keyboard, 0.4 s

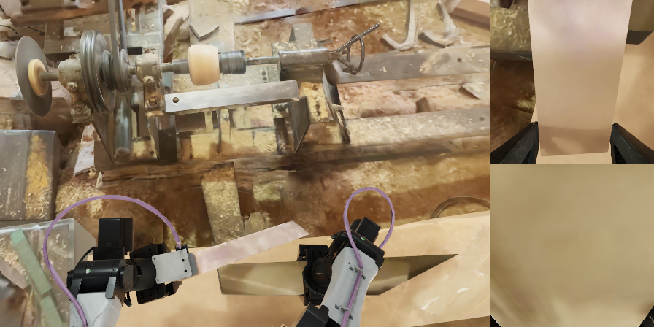R 131 940 81, -34 94 -5, 3 -4 -100, 75. L -151 865 89, 43 89 14, 27 3 -96, 49. Camera 1011, 0 93 36, 100 0 0

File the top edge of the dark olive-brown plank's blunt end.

R> d41 r12 w4 j3 x41 L> d35 f20 s22 i2 l4 x43
